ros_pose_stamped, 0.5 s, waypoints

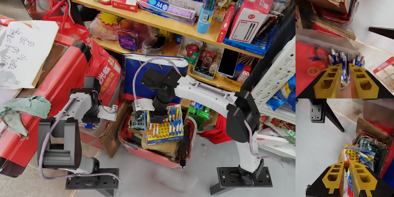R 210 68 124, -24 33 -91, 97 17 -19, 11. L 253 317 53, 11 8 -99, -99 7 -11, 13. Camera -158 87 959, 49 0 -87, -1 -100 0
right_pose: {position: {x: 0.2099, y: 0.0682, z: 0.1236}, orientation: {x: -0.643, y: -0.737, z: -0.046, w: 0.203}}
right_gripper: {position: 0.0107}
left_pose: {position: {x: 0.2531, y: 0.3174, z: 0.0530}, orientation: {x: -0.680, y: 0.730, z: -0.008, w: 0.070}}
left_gripper: {position: 0.0132}

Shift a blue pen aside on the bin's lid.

right_pose: {position: {x: 0.2107, y: 0.0687, z: 0.1195}, orientation: {x: -0.643, y: -0.740, z: -0.048, w: 0.192}}
right_gripper: {position: 0.0000}
left_pose: {position: {x: 0.2570, y: 0.3148, z: 0.0542}, orientation: {x: -0.679, y: 0.731, z: -0.016, w: 0.067}}
left_gripper: {position: 0.0125}
